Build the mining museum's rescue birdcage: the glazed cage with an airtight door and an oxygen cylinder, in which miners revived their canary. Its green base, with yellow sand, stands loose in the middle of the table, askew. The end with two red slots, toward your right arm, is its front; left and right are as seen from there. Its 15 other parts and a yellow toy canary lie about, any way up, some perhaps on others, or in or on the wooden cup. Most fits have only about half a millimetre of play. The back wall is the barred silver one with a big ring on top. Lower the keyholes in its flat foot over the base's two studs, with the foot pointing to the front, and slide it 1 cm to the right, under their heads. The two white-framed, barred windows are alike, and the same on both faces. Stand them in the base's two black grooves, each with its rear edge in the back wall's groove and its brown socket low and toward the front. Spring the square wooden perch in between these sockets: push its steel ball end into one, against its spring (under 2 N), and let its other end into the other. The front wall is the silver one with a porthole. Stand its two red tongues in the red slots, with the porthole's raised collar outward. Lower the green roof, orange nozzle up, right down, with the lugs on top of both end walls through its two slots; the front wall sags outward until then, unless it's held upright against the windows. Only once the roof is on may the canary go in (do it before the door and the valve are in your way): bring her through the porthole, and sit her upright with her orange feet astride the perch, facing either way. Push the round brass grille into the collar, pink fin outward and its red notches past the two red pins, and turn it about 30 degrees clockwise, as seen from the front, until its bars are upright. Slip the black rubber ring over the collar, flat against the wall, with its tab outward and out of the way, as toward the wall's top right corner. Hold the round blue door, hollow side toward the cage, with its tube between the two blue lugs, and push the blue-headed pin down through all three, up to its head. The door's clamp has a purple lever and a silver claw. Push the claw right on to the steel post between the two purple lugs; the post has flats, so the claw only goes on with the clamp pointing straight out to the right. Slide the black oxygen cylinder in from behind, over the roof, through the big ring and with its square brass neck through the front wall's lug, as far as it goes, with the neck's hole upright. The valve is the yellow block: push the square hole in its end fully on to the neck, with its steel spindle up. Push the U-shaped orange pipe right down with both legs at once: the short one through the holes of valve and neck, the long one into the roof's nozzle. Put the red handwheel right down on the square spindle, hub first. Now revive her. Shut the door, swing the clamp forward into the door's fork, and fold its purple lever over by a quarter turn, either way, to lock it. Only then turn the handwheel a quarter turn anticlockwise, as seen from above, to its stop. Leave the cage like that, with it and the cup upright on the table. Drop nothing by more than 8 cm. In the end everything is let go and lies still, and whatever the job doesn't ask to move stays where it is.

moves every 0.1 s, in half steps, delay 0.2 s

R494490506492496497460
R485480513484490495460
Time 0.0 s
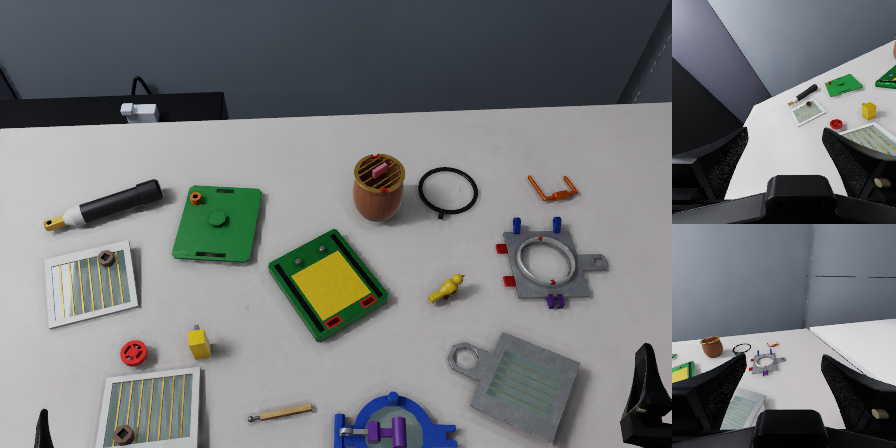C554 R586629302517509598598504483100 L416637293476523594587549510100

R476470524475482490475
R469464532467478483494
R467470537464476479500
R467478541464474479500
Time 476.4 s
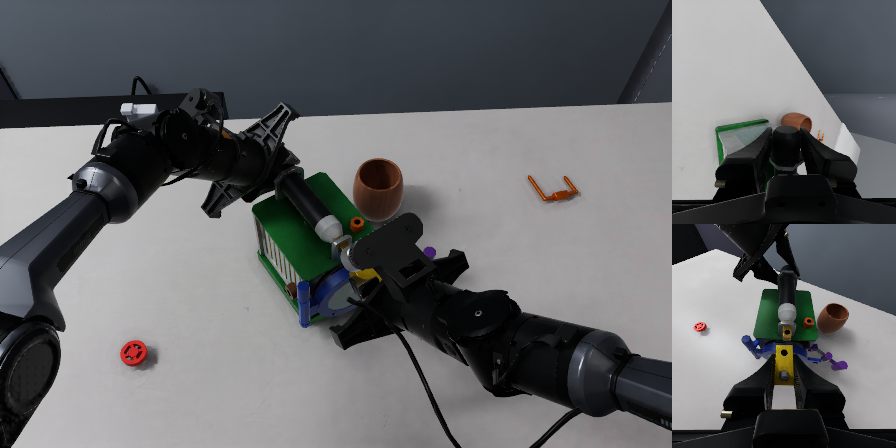C554 R509644333456563564582500557020 L484644375543575551563435542035

R501500508
R502500506
R502500504
hold
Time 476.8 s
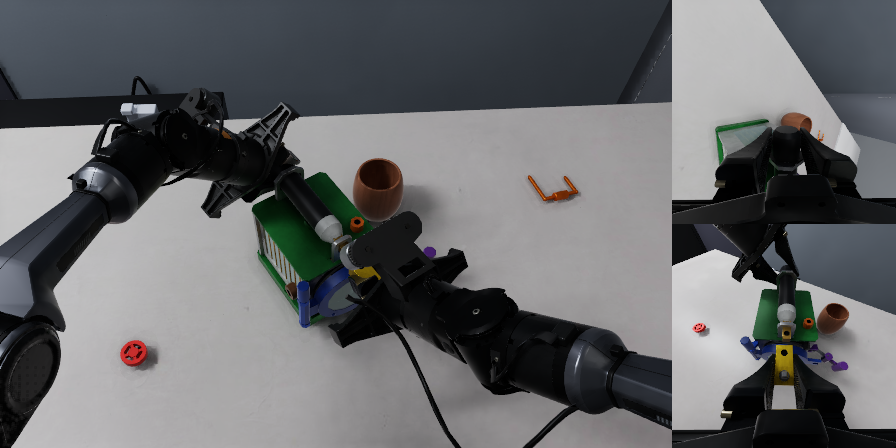C554 R508644334456563564583500556020 L484644375543575551563435542035

hold
hold
hold
hold
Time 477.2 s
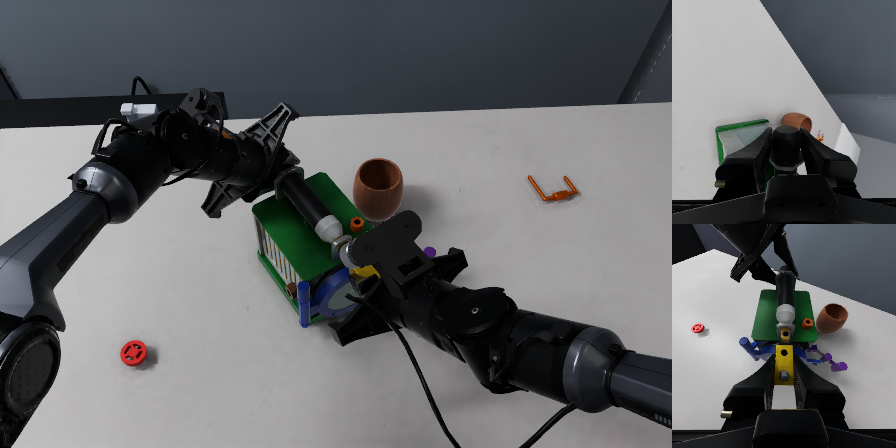C554 R509644334457563564583500556020 L484644375543575550563435542035

hold
R498500502
R496500506496500500490
R495500508
R495502510494500498490
R496502506
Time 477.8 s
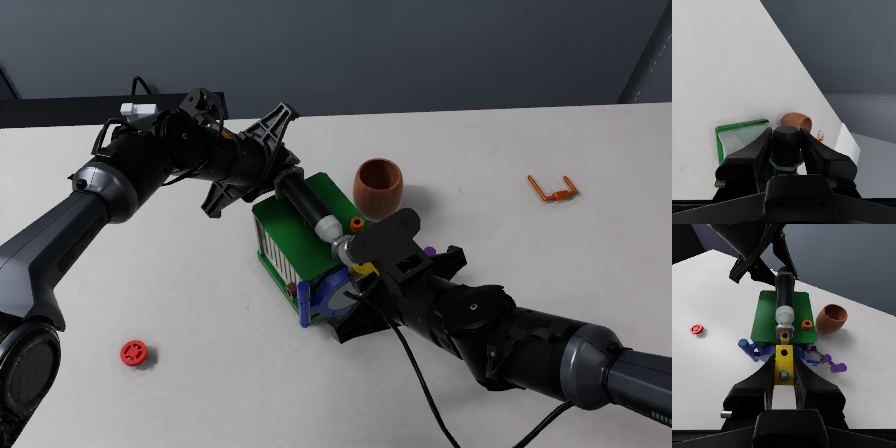C554 R508644335457564564583500555020 L484644375543575550563435542035

R494502504
R496500500
hold
hold
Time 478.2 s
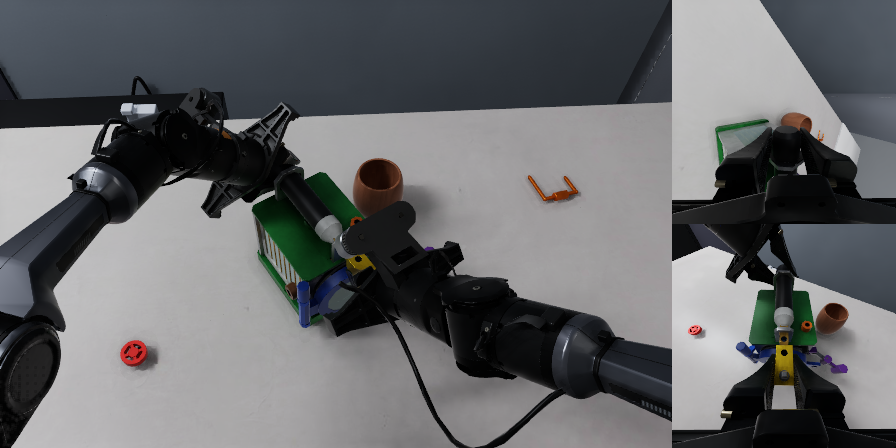C554 R508645336458565563584501555020 L484644375543575550563435542035

hold
R498498502
R498498502
R498498504
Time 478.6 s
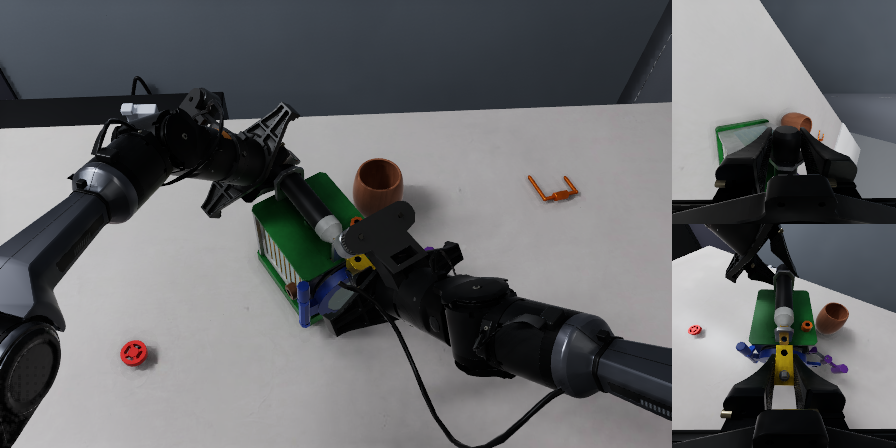C554 R508645336458566563584500555020 L484644375543575550563435542035

R498500506
R498500506
R498500506
R496500506
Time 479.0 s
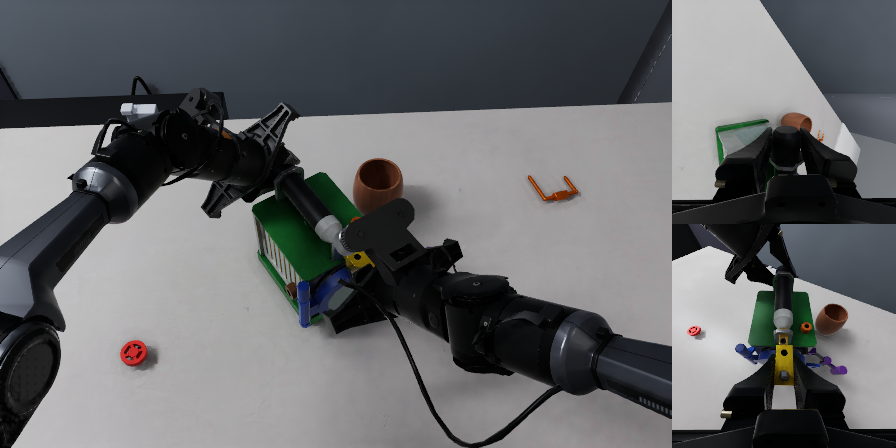C554 R508644337458565563584500555020 L484644375543575551563435542035

R496500506
R498500506
R498500506
R498500504
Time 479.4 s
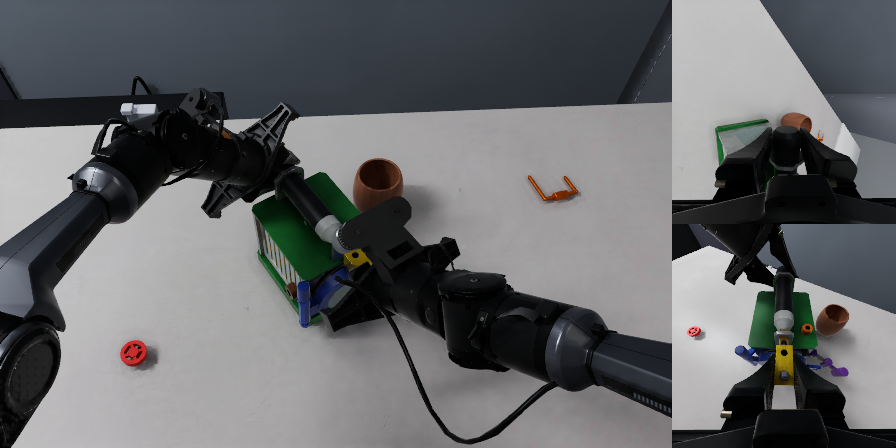C554 R507644338458566563584500555020 L484644375543575551563435543035

hold
hold
hold
R500498504
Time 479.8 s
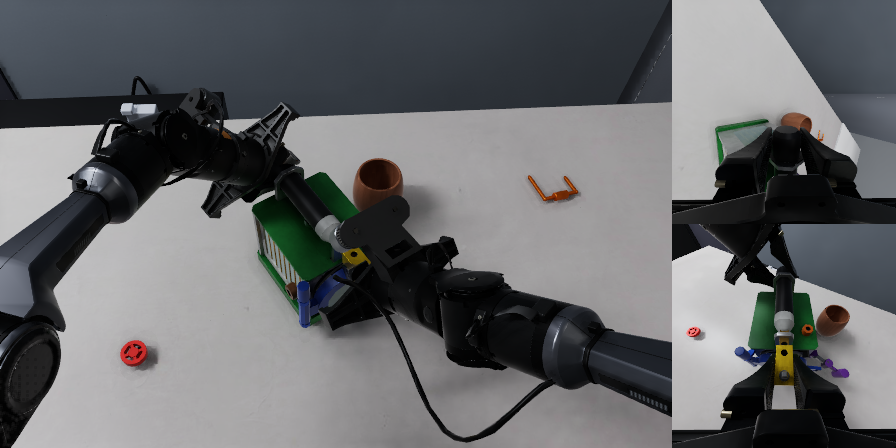C554 R507645338458566563584500555020 L484644375543575551563435543035

R498498506 L500500498
R495498508
R493498509 L498500498
R493498509 L500500496
R493498509 L500500496
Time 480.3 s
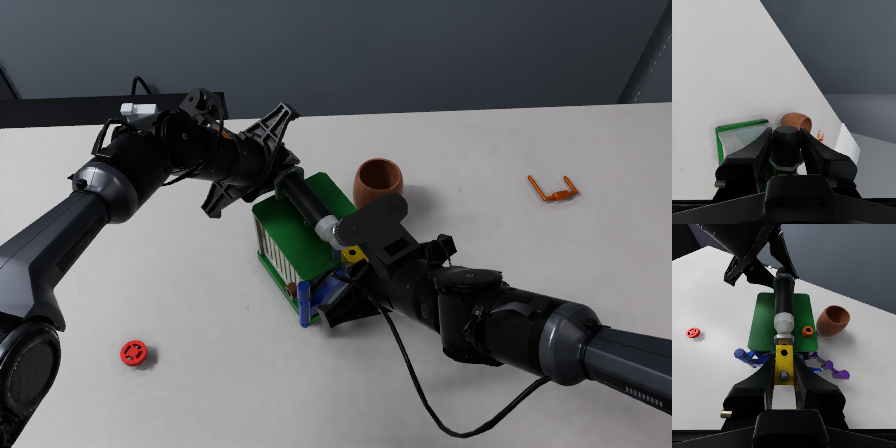C554 R506645339458566563584500555020 L484644375543575551563435543035

R493498507 L502500496
R493496507 L502500496
R493496509 L504500494
R493494509 L504500494
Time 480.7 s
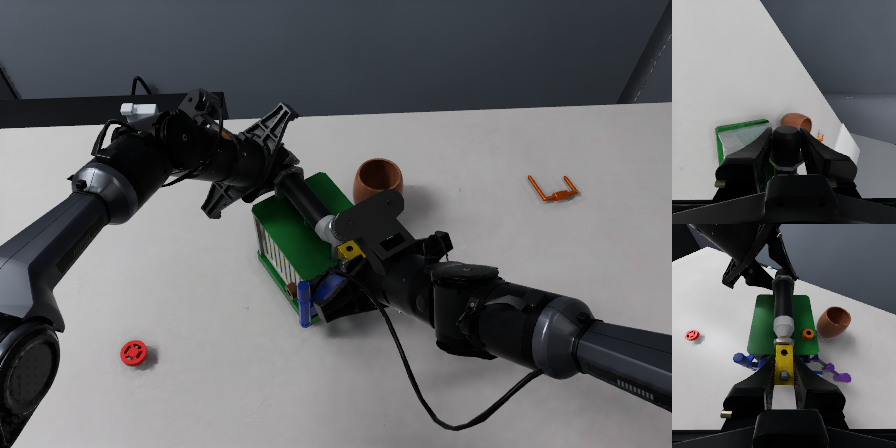C554 R505645340459566563584501554020 L483644375543575551563435543035

R493494509 L505500492
R493494509 L507500493
R493494507 L507500491
R494494506 L507500491
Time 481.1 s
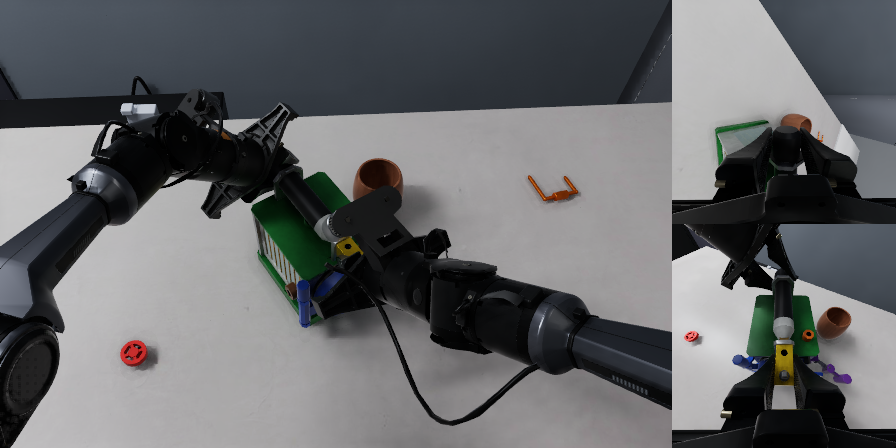C554 R505645341459566563584501554020 L483644375542574552562435543035

R494494506 L509500491
R494494506 L509500491
R494494506 L509500491
R494494506 L509500491
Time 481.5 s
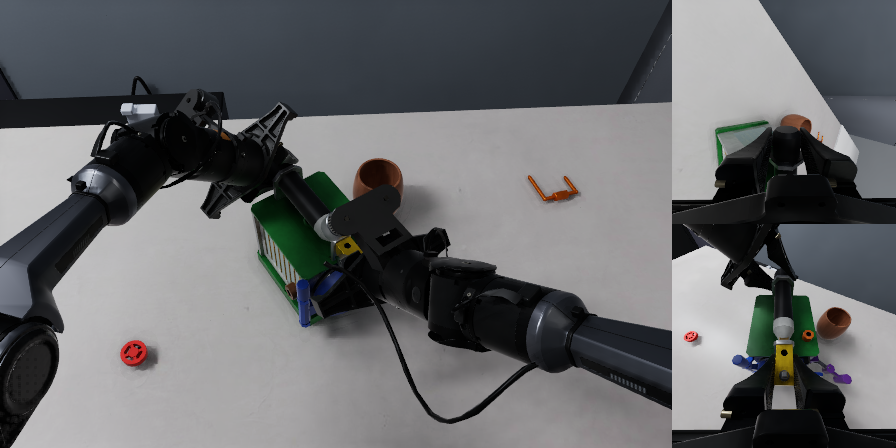C554 R505645341459567563584501554020 L483644375542574552562434543035

R494494506 L509500491
R494494506 L509500491
R494494506 L509500489
R494494506 L509500489
R494494506 L511502487
R494494506 L513502485
R494494504 L513502485
R494494504 L515502483498504502490
R494494506 L517502483498506504490
R494494506 L517502483498506504490
R494494504 L517502483496506502490
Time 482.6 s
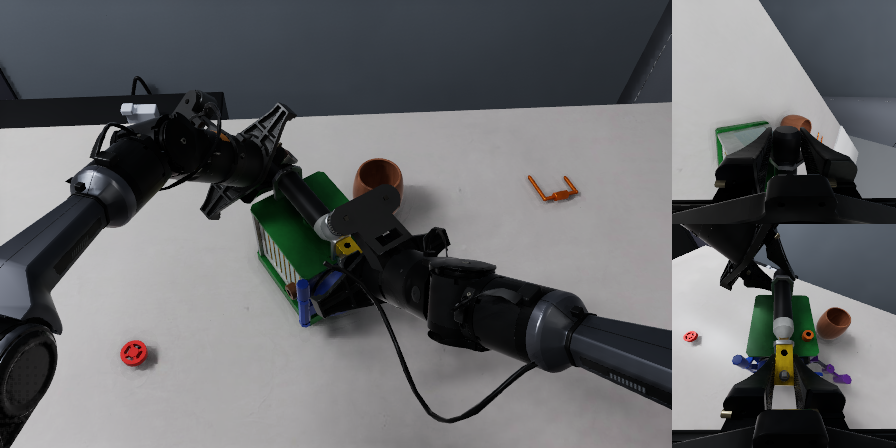C554 R505645341459567563584500554020 L483644375542574553562434543035

R494494504 L517502483496506502490
R494494504 L517502483496506502490
R494494504 L517502483496506502490
R494494504 L517502483496508502490
R494494504 L517502483496508502490
R494494504 L517502483496508502490
R494494504 L517502483498506502490
R494494504502494502490 L517502483498506502490
R494494504502494502490 L517502483496506502490
R494494506504492500490 L517502483496506502490
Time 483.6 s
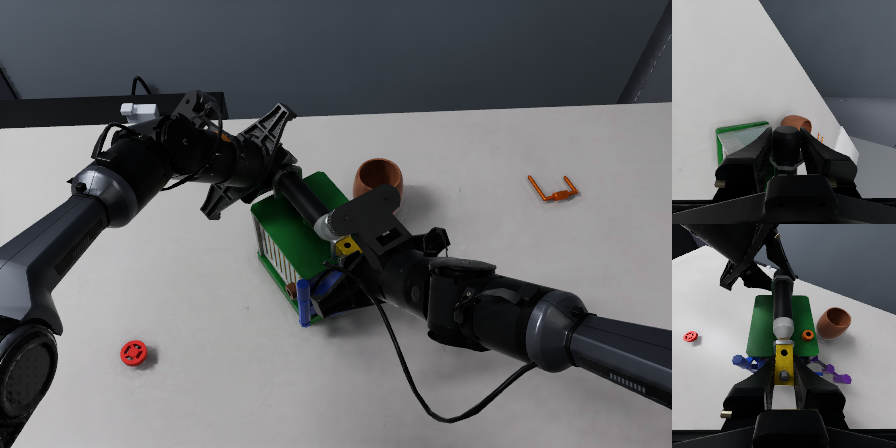C554 R505645341459567563584501554020 L483644375541574553562434544035

R494494504504490500490 L517502483496508502490
R494494504504490502490 L517502483496508502490
R494494504504492502490 L519502483496508502490
R494496502502494502490 L517502483496506502490
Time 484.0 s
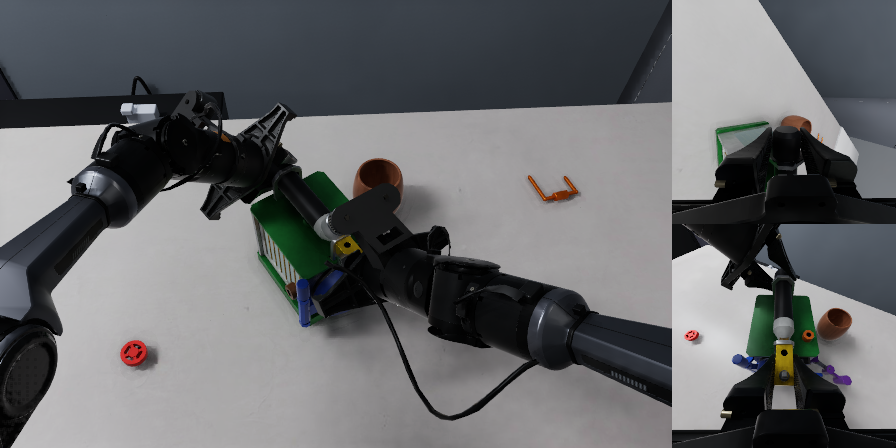C554 R505645341458567562583501556020 L483644375541574553562434544035

R496496500 L515502485496506502490
R496496500 L513500489496506502490
R496498498 L511500491496508502490
R496498498502498500490 L511500493496508502490
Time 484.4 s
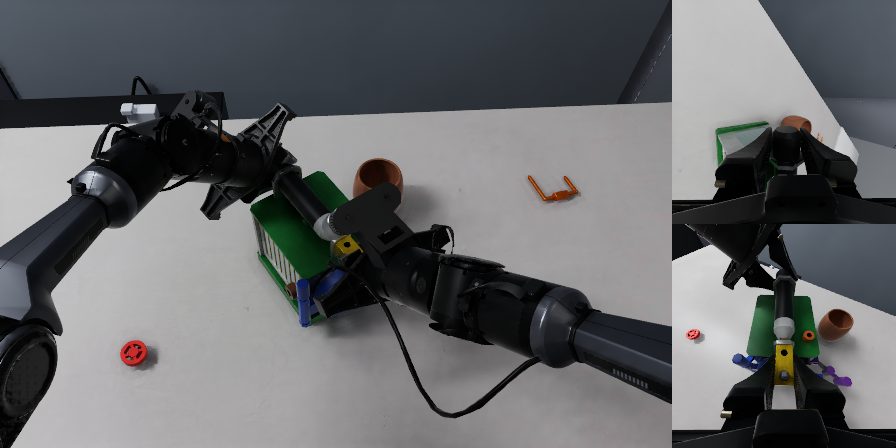C554 R505645341457567561582501557020 L483644375541574553562434544035

L508498495498506502490
R496500498 L506498494498506502490
L506498494
R496498498 L506498494
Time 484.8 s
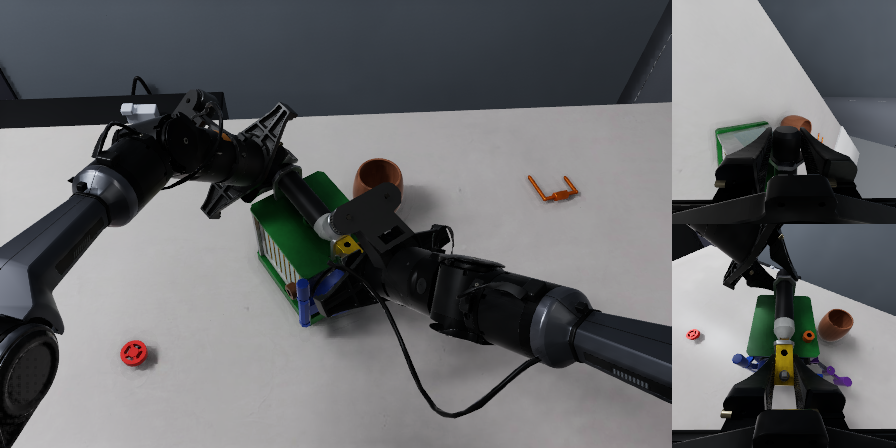C554 R505645341457566561582501557020 L483644375541574553562435543035

L506498494
L506498494
L506498494
L504498494
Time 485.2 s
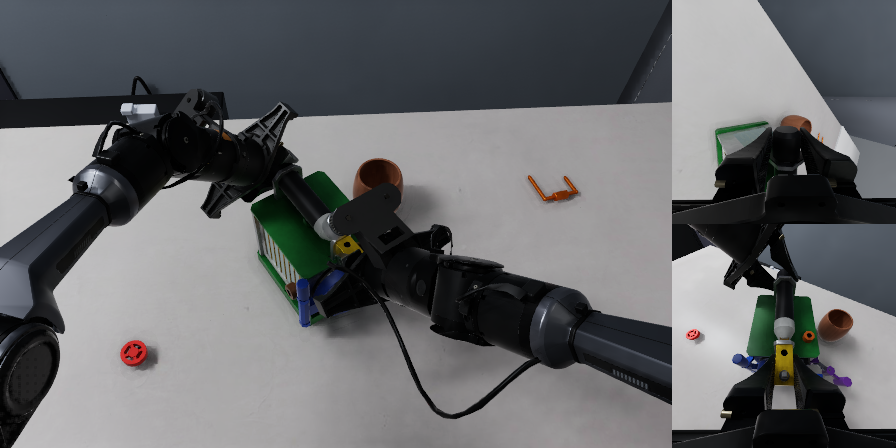C554 R505645341457566561582501557020 L483644375542574552562435543035

L504498494
L502500494
L502498494
R498498500502498500520 L502498494498502500515
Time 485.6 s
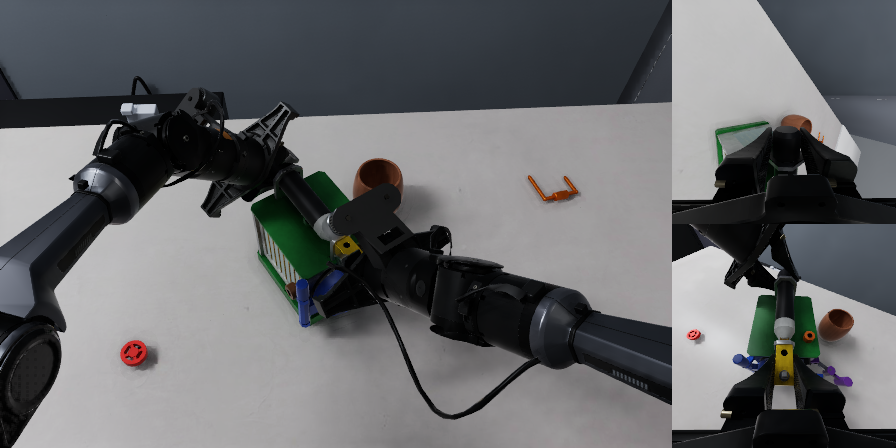C554 R505645341457566561582501557020 L483644375542575552563435543035

R498498500502498500520 L504498494498502500515
R500498500502500500516 L502498496500500500512
L489496511504494498500
L489498511504494498500
L489498511504494498500
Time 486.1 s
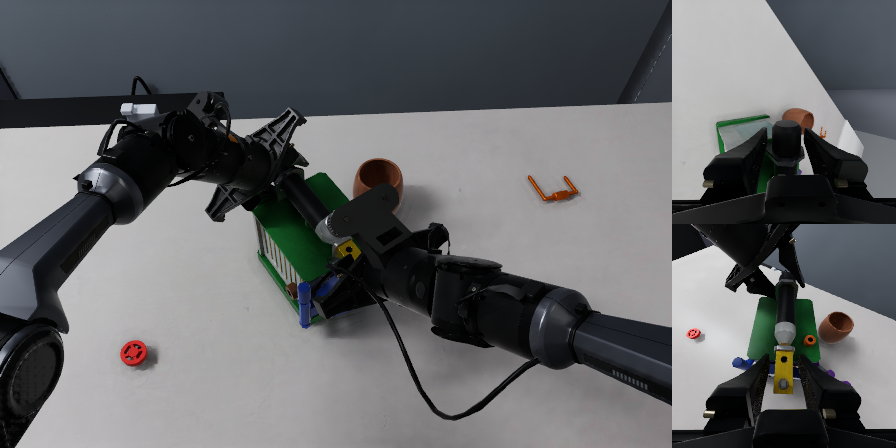C554 R504644341456565562581499558039 L485644373543576548565437542048

R500502496 L489498509
R505490492 L482488505
R509478489 L474476500
R516448481498502498500 L465460489
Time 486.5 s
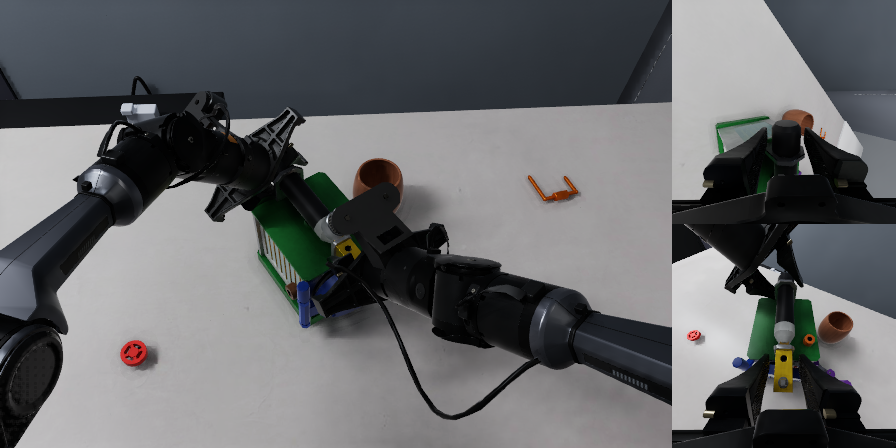C554 R504644342456565562582500557039 L485644373543576549565436542048

R522424476496504498500 L458452479
R529412488492506495500 L468470479
R532412501488506495500 L477490488
R535418511488508495500 L486504495
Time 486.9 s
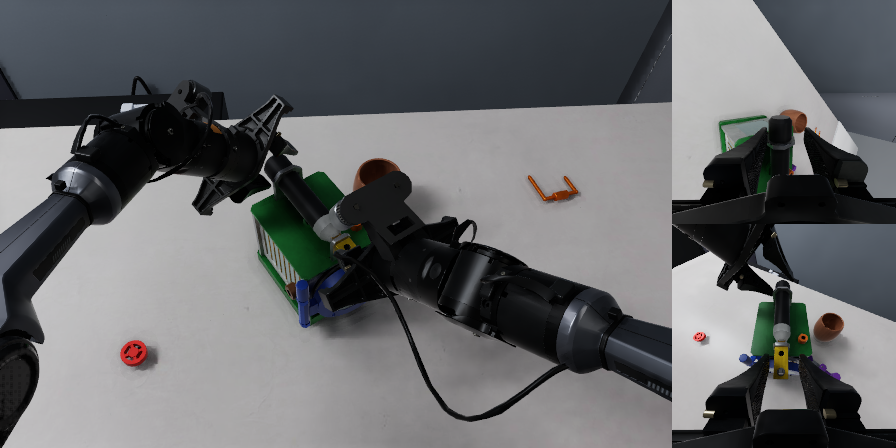C554 R507636339458566562583501555039 L482637372543574552563434542048

R552448522486508495500 L490510495
R566472533486510495500 L490510497
R575488540487510493500 L490508497
R550494526490506495500 L490506499
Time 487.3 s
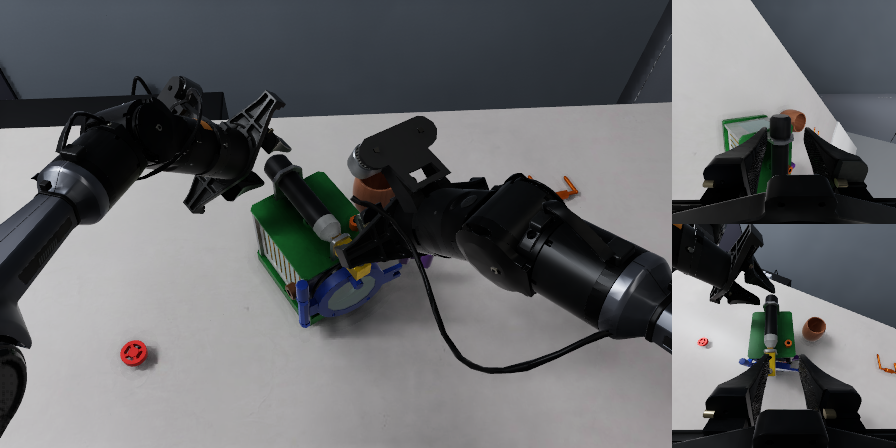C554 R514624342463571560586501551039 L480636371543574552562434542048

R546512528490504495500 L492504499
R550528532490504495500 L496504500
R561536541490506495500
R546528530492504497500
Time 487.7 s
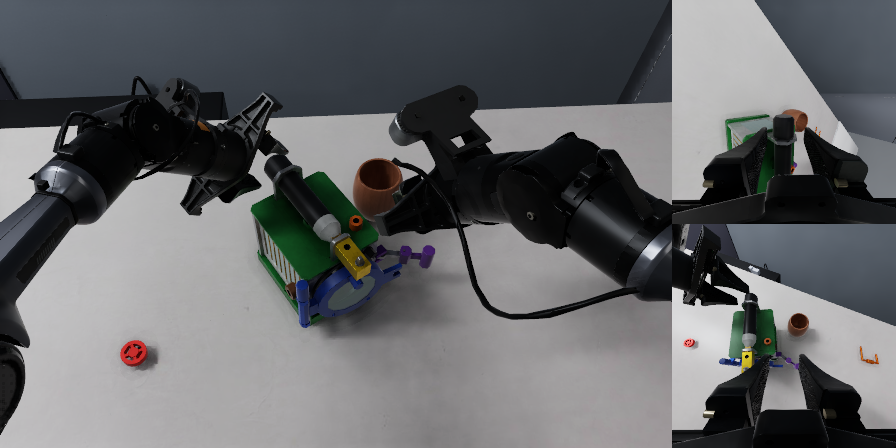C554 R524623348468575558588501547039 L479636370543575551563435543048

R546532530492502497500
R551536534492502497500
R561544541490504497500
R544536532492504497500
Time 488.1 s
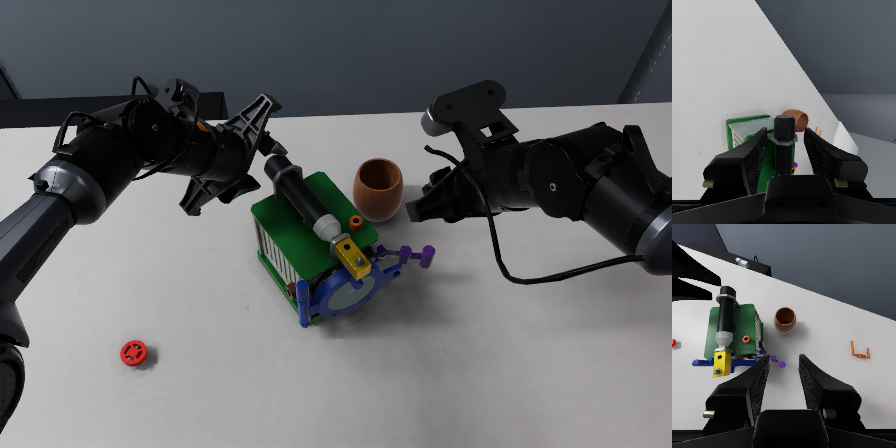C554 R533628354471577556590501544039 L479637370543575551563435543048

R544534532494502498500
R547536536494502498500
R557542543494504498500
R543532534
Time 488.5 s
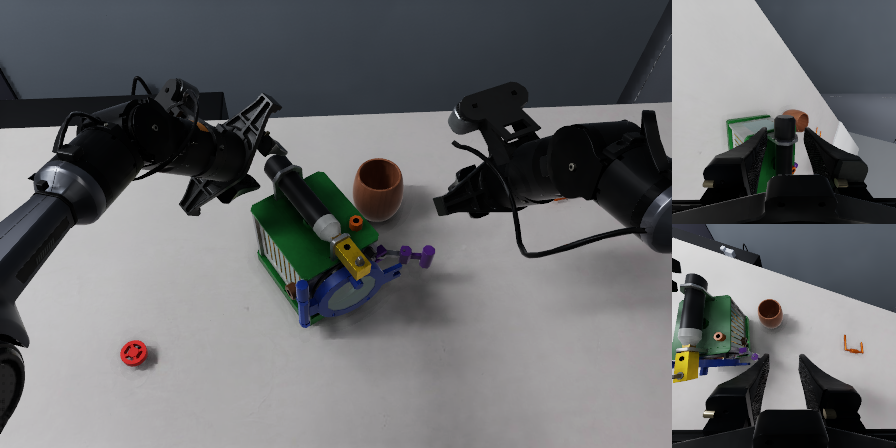C554 R542634359474581553591501542039 L479637370543575551563435543048

R543534534496504500500
R547534540498504500500
R556540547496504500500
R543532536
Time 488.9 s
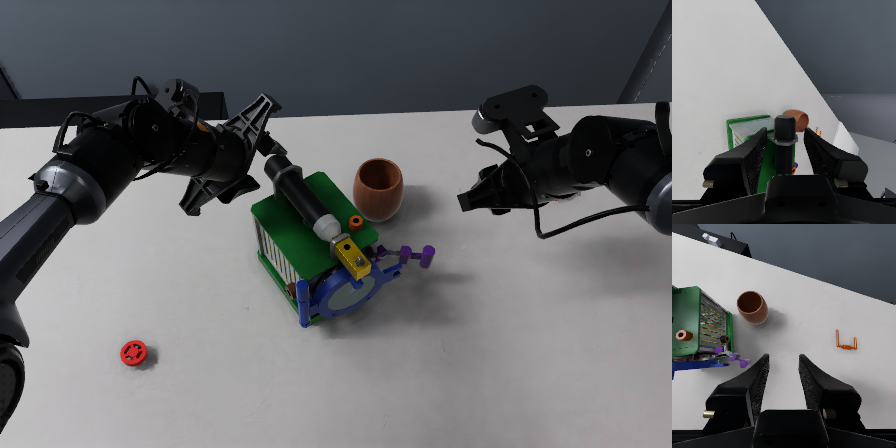C554 R550641364477583551592501539039 L479637370543575551563435543048

R545532536498504500500
R549536538498504498500
R559542545496504498500
R545532536
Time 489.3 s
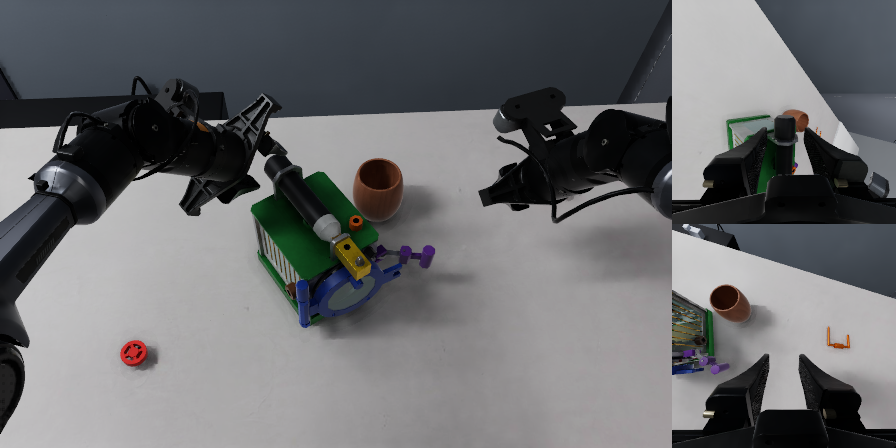C554 R559647369479585549593502537039 L479637370543575551563435543048

R545532536496504500500
R549534538496504500500
R557542541494506500500
R544534528494504500500
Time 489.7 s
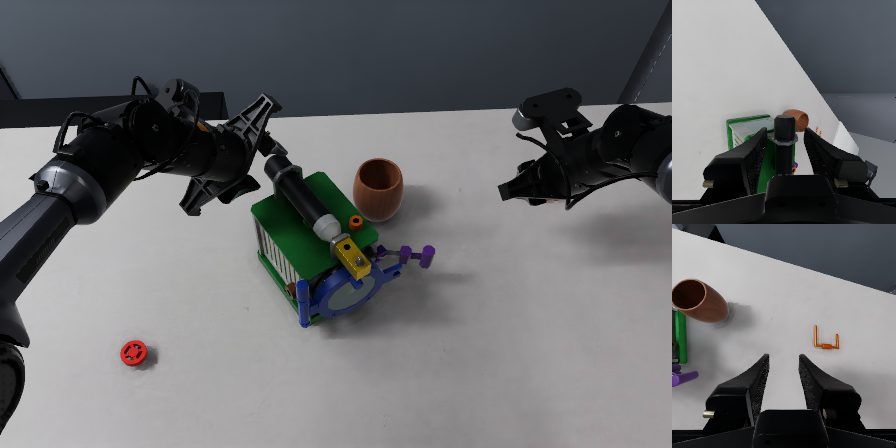C554 R567653375482586548594501535039 L479637370543575551563435543048

R546534528494504500500
R546532532494502500500
R550532532494502498500
R546530528492502497500
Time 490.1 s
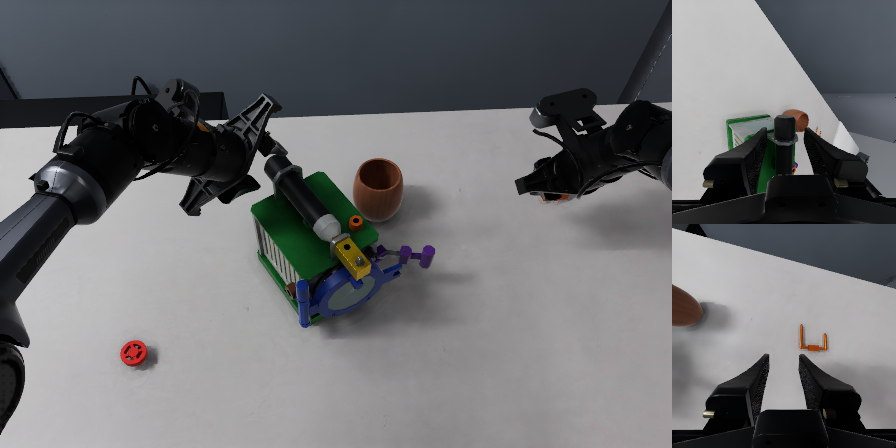C554 R575658380484587547595501531039 L479637370543575551563435543048

R531522516494500500500
R525516512494500500500
R523514512
R521512512496500498500
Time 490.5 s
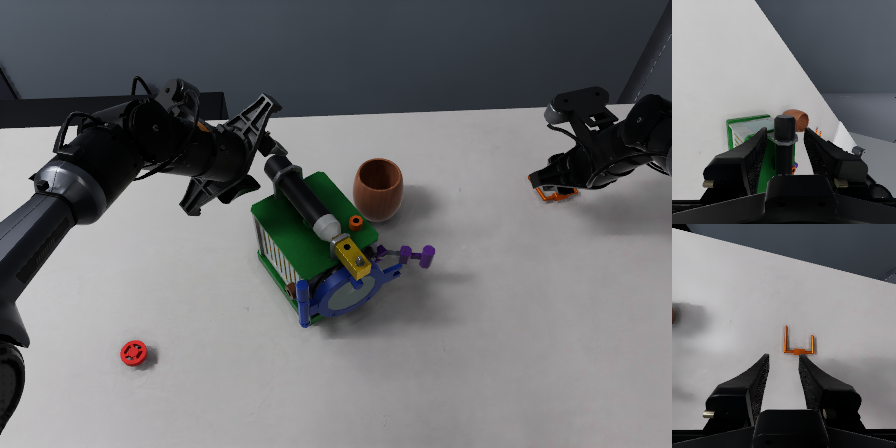C554 R582663386485588545596501529039 L479637370543575551563435543048

R521512510
R517512507496500498500
R518512505
R516510505494502500500
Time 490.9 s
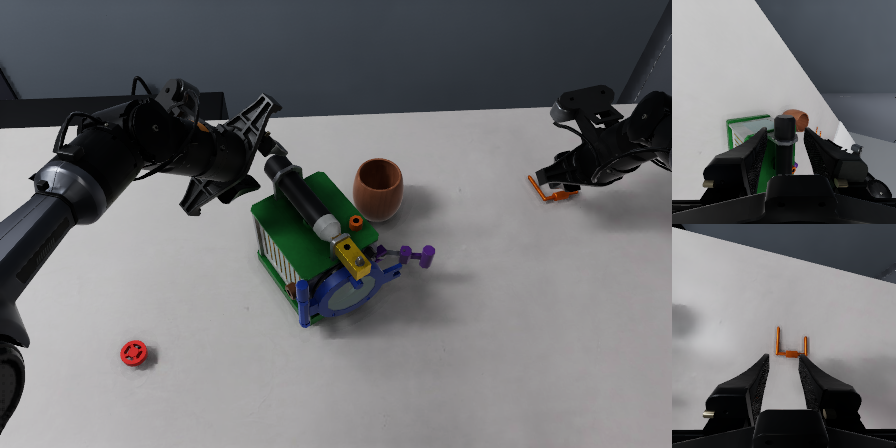C554 R586664388486589544596500529039 L479637370543575551563435543048

R516510505
R512508503
R508506501
R504506498
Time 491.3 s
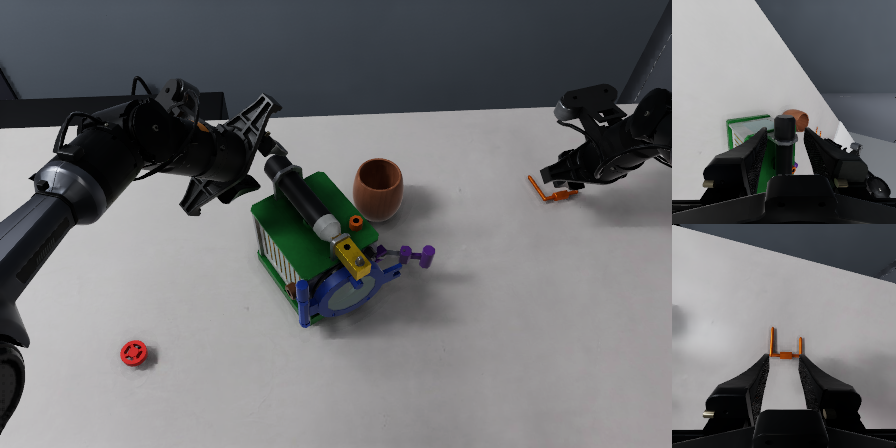C554 R588665389487589543596500529039 L479637370543575551563435543048

R502504498
R502504498
R502504498
R502504498
hold
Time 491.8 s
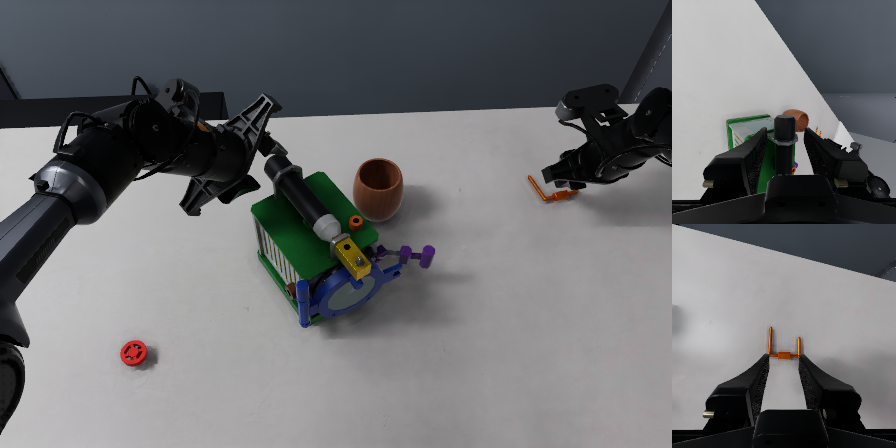C554 R588666390487590543596500528039 L479637370543575551563435543048

hold
hold
hold
R500500500500500500538
R500500500500500500538
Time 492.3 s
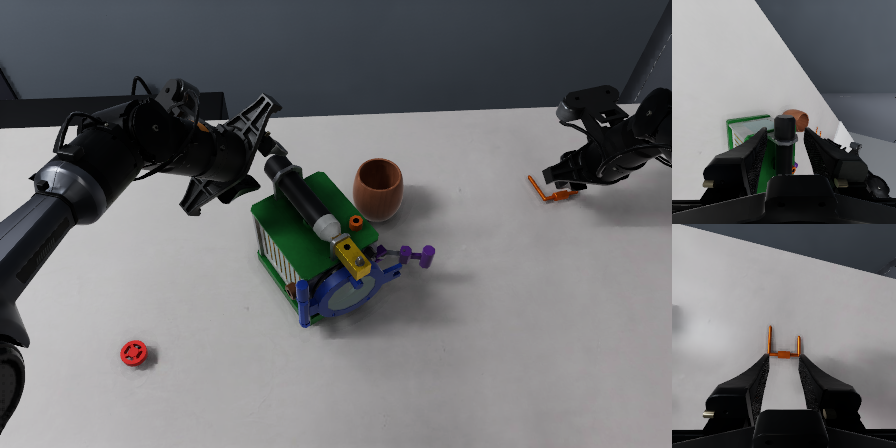C554 R589666389487590542596501528039 L479637370543575551563435543048

R500500500500500500524
R500500500500500500505
hold
hold
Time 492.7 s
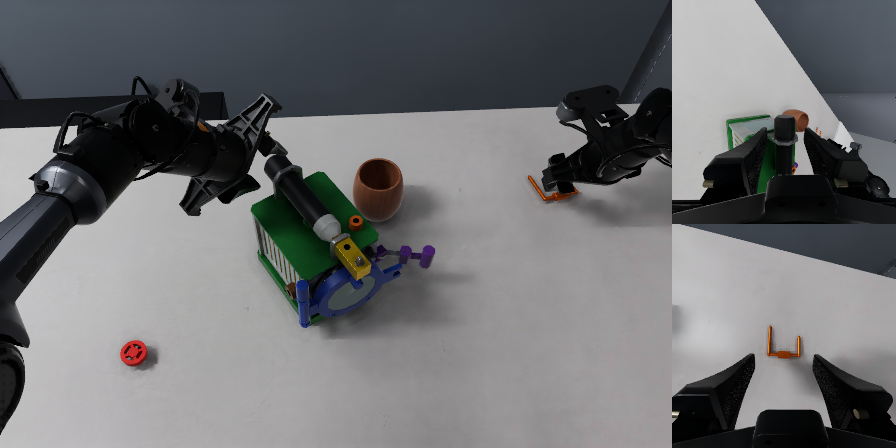C554 R589666389487590542596501528077 L479637370543575551563435543048

hold
R500512504
R499522508500502500500
R499532512
R497534514
R497528516504502500500
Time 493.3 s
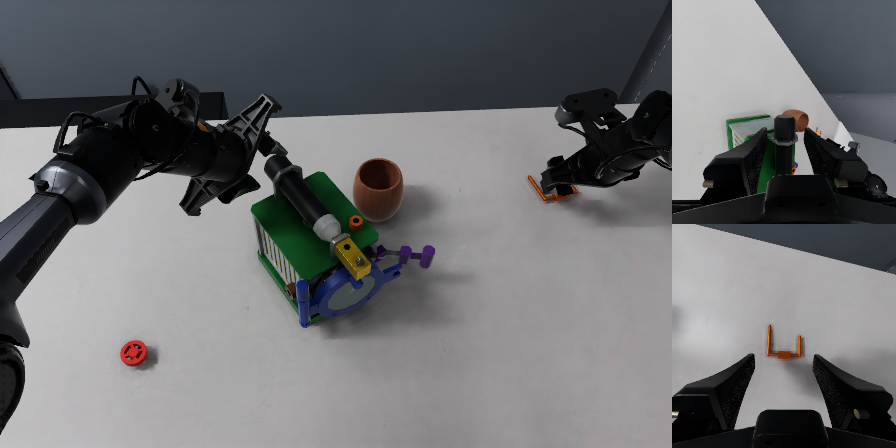C554 R589668389487590541596501528077 L479637370543575551563435543048

R495518514
R493512513
R493512513
R491514513
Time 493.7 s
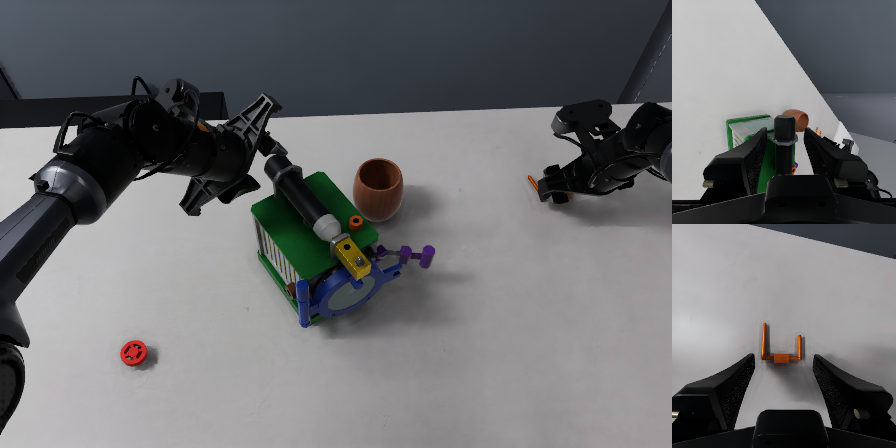C554 R589674390488591540596501527077 L479637370543575551563435543048

R489512513
R489510513
R487508513
R489502511
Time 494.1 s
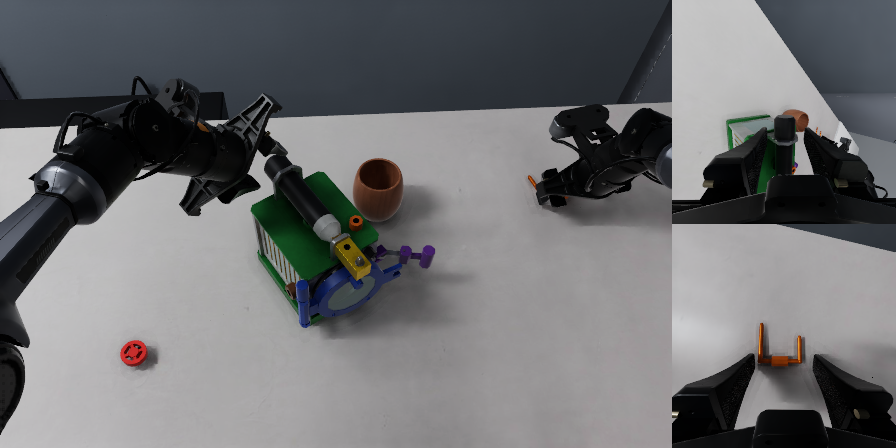C554 R590677391488591540597501526077 L479637370543575551563435543048

R489498509
R489496509
R489496509
R489496509
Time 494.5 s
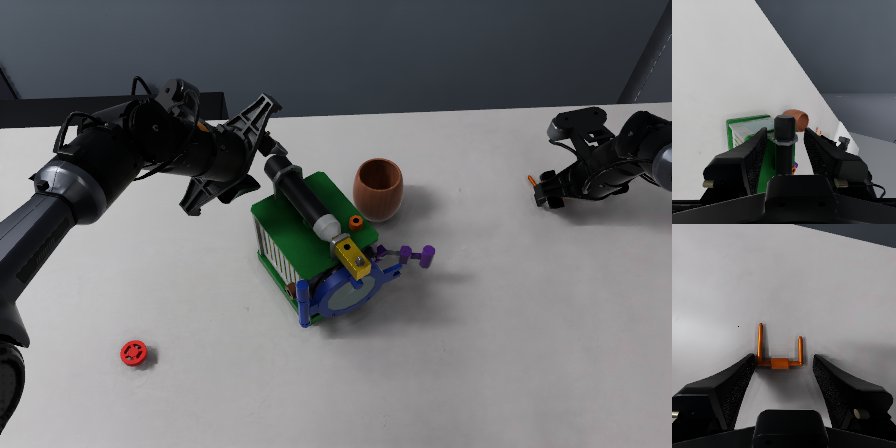C554 R590678391488591540597501526077 L479637370543575551563435543048

R491496507
R494498504
hold
hold
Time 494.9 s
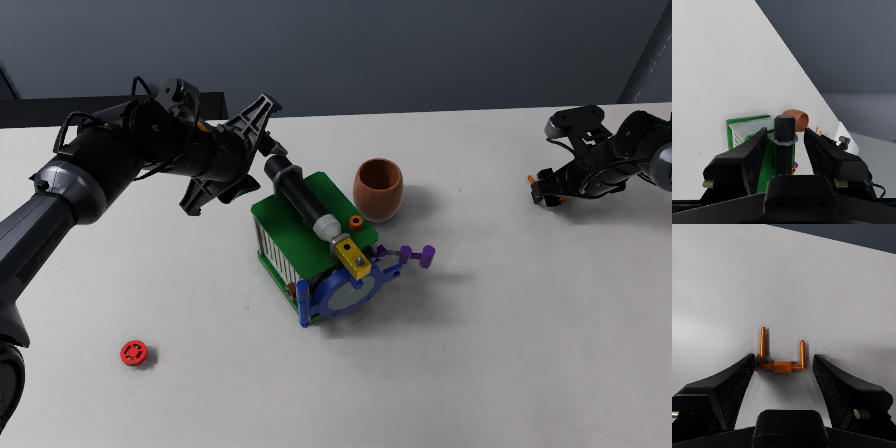C554 R589677392488590542597501526077 L479637370543575551563435543048

hold
hold
R500500500500500500460 L502476500506508500483
R500500500500500500460 L506452498510514499483
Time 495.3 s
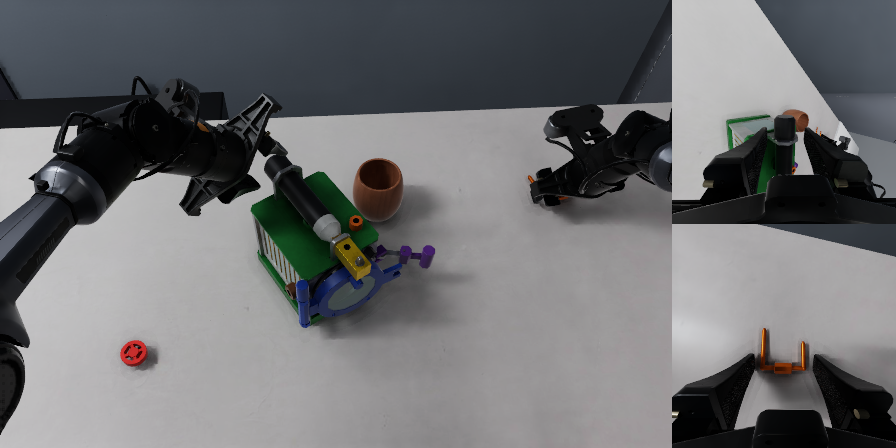C554 R588677392488590542596501526077 L479637370543575551563435543048

R500490500500500500460 L523430494518526495491
R500480498500500500460 L537416489523532492500
R492462495498504504460 L555428484527538492500
R487444491493510509460 L568446481527538492500
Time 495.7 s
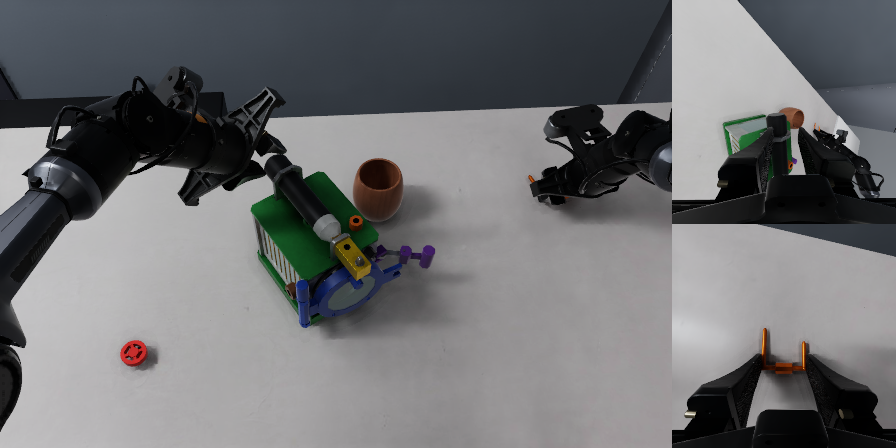C554 R588677392488590542596501526059 L481632370547572551567433532032

R473438486489518517490 L582468476525540492500
R462444479484526523490 L590480475525540490500
R469462482487520517490 L566490483519526491500
R468468479484522519490 L565504485517524493500
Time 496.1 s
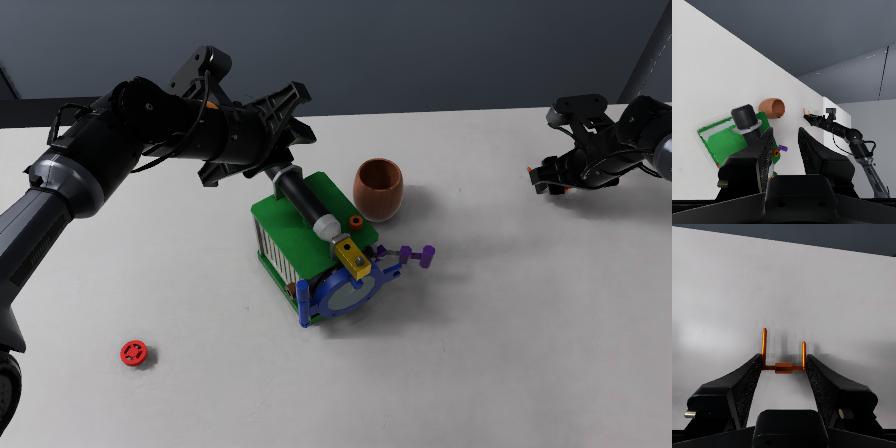C554 R585671391484591540598508520059 L492624367560563549569428507032

R466466477484522521490 L571514486517526493500
R470468480486520519490 L563512487514524495500
R463464481484524523490 L570510483517526493500
R458460479482526525490 L576508482519528491500
